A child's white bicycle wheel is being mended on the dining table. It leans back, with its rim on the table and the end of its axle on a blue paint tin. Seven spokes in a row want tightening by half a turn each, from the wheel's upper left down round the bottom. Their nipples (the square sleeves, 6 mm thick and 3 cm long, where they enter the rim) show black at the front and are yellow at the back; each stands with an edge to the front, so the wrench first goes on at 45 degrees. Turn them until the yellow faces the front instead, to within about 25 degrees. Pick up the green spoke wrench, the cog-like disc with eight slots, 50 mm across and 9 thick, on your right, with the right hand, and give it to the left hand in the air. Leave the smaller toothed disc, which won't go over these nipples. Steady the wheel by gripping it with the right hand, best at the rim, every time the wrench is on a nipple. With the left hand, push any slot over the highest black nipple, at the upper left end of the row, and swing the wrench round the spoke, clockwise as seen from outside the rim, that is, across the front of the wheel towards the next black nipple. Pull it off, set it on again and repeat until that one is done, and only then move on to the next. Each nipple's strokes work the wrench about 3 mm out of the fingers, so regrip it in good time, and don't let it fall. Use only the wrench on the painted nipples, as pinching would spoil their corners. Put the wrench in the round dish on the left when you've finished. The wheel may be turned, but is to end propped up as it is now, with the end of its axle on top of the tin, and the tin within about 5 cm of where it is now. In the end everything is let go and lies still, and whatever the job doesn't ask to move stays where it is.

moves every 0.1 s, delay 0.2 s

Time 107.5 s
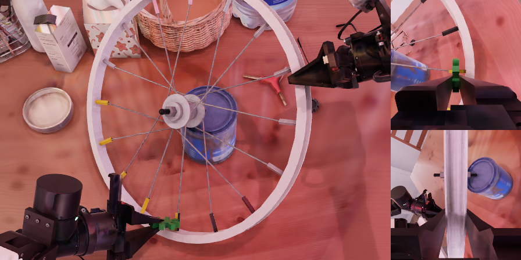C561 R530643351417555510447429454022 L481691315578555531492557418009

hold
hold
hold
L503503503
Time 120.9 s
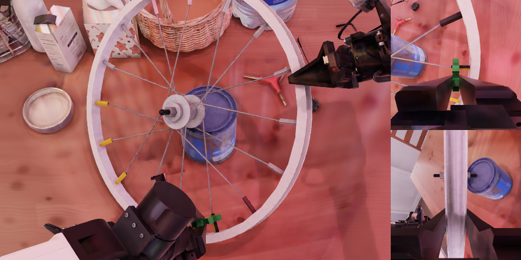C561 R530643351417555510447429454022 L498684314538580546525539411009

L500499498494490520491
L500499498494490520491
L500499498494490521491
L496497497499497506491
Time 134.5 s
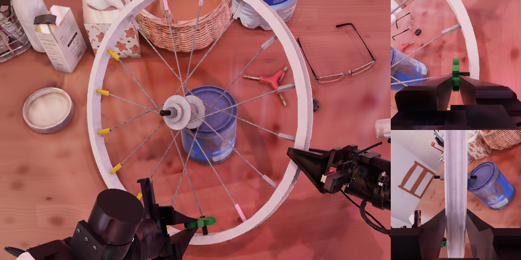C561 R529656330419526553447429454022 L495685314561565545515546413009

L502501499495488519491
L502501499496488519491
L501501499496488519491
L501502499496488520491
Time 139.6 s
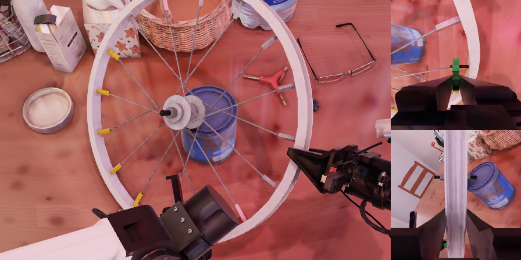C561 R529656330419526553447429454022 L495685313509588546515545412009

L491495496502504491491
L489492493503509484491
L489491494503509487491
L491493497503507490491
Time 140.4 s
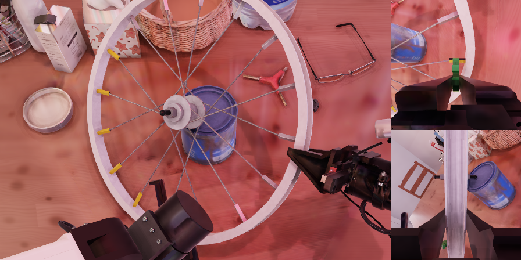C561 R529656330419526553447428454022 L492682310523585547517544412009

L500497503506511481491
L502497503506512481491
L503497503506512481491
L504497504506511481491
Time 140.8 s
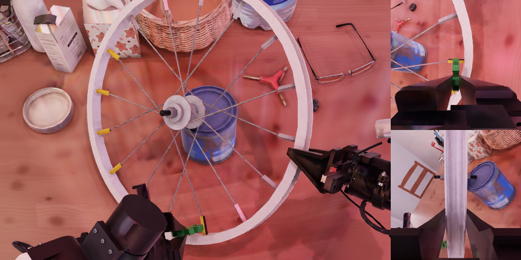C561 R529656330419526553447428454022 L490683309546576547517544412009

L504497504506511480491
L505498504506511480491
L505498504506512480491
L504496503505508487491
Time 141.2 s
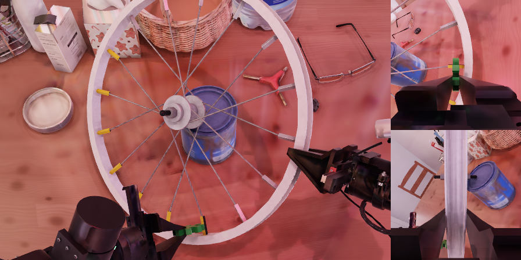C561 R529656330419526553447428454022 L490684310568560543517544412009

L504493502504504494491
L502495501503501498491
hold
hold
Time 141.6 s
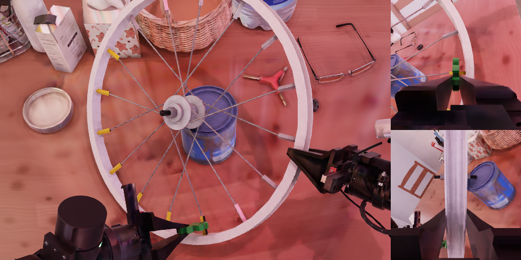C561 R529656330419526553447428454022 L492684311579547539516545412009

hold
hold
L503503504
L506507507
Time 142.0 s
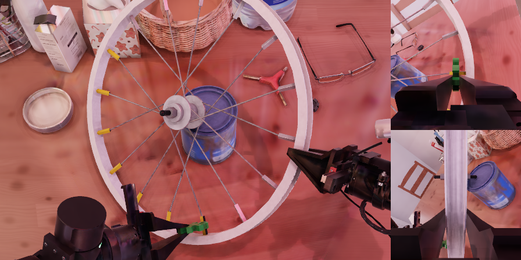C561 R529656330419526553447428454022 L492684311579547539516545412009

L507505506499497506491
L506502505498493513491
L503501502497490518491
L502500500496489519491
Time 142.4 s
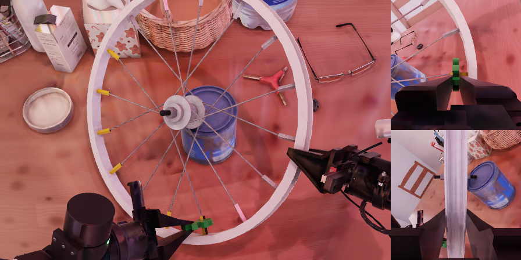C561 R529656330419526553447428454022 L494685313576551540516546413009

L502500499495488520491
L502500499495488520491
L502500499495488520491
L502501499495489519491
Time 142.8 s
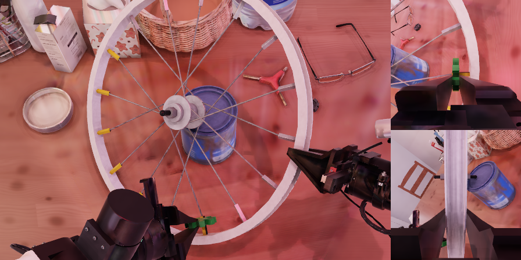C561 R529656330419526553447428454022 L495685314555569547515547413009

L502501499495489519491
L502501499495488519491
L502501499496488520491
L501502499496488520491
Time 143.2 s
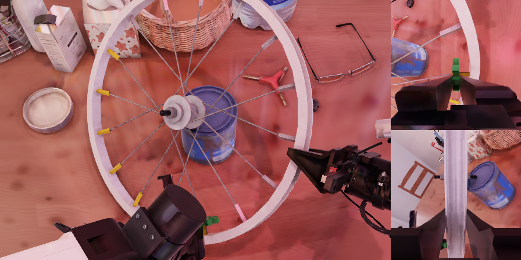C561 R529656330419526553447428454022 L497685314530582548515546412009

L501502499496488520491
L501502499496488519491
L500498497499496505491
L499494495502503491491
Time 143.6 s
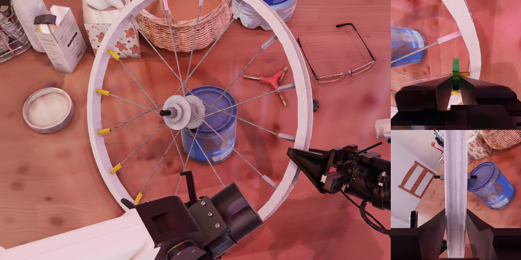C561 R529656330419526553447428454022 L498685314501589546515545412009

L498488492503508483491
L499483491503511481491
L495481491504511482491
L492480490504510482491
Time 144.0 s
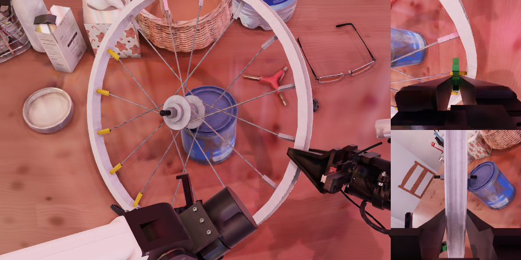C561 R529656330419526553447428454022 L498682311513587547517545412009

L495487493503507489491
L498495498501503496491
L498501501
L497502500
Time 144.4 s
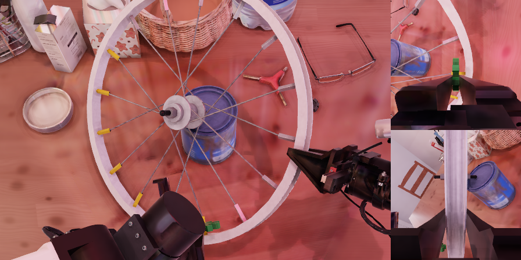C561 R529656330419526553447428454022 L497675308536580548516545412009

L497502500
L497502500
L497502500
L497502500
L498501501
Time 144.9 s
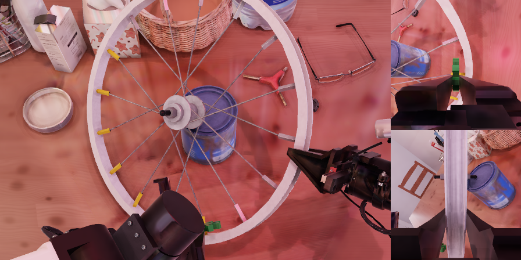C561 R529656330419526553447428454022 L497675308536580547516545412009

hold
hold
hold
hold
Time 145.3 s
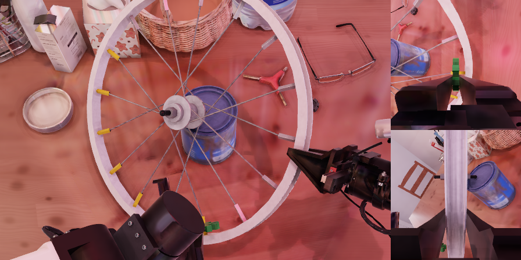C561 R529656330419526553447428454022 L496676308535581548516545412009

R500500500501500500539 L489491497501499502491
R500500500500500500539 L479482493502499504491
R500499500501499500533 L470483502503499505491
R500496500503499500513 L467491512503499505491
R499496500503499500500 L465497519502499506491
R499496500 L479499511501501504491
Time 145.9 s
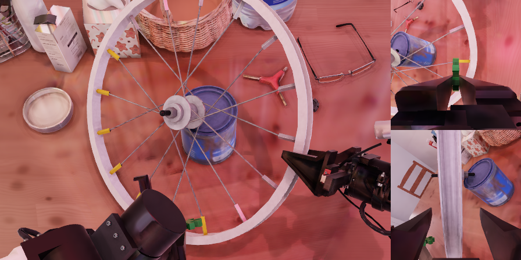C561 R530657330419527553447427457060 L489671309531581551516548414009

R506496496 L482501511501502503491
R512495492 L478501516501501503491
R515496490 L471500522502500504491
R509500492 L482499514502501502491
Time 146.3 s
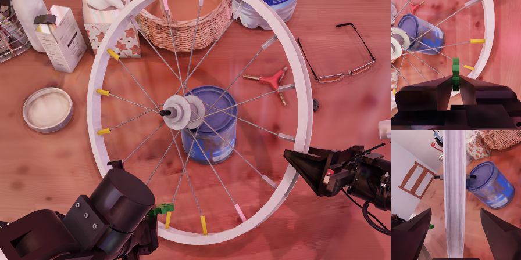C561 R531656330419525553447428454060 L478671315525581552514550415009

R511499491 L483500514502502502491
R516497488 L479500518502502502491
R519496486 L472500524503501503491
R511499490 L483499515502502502491
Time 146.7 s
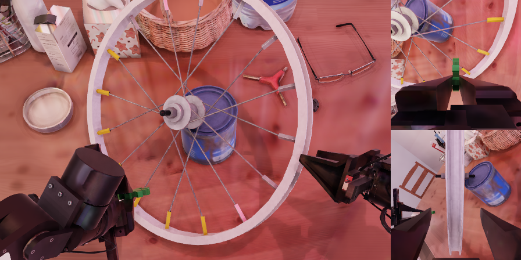C561 R536654327419525554447429454060 L469671321521581554513552416009

R509500491 L484500516502502502491
R510498491 L480501520502502502491
R512496490 L473500526503500503491
R508498493 L485498518503501502491
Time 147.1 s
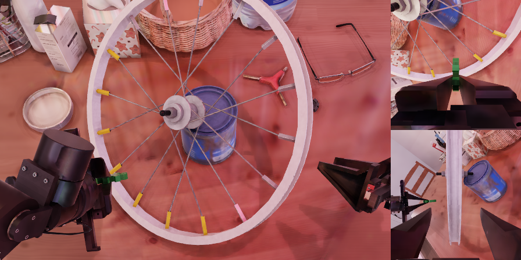C561 R541653323419526553447428454060 L460672328517581555512554417009

R503500496 L486498518503502502491
L481499523503502502491
L474499529503500503491
L485498519503501502491
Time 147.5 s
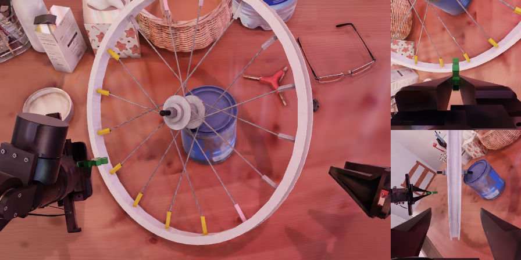C561 R544652321419526553447428454060 L451673336513581557510556418009

L486499519503502502491
L482500524503502502491
L476501531504500504491
L486499521503501502491
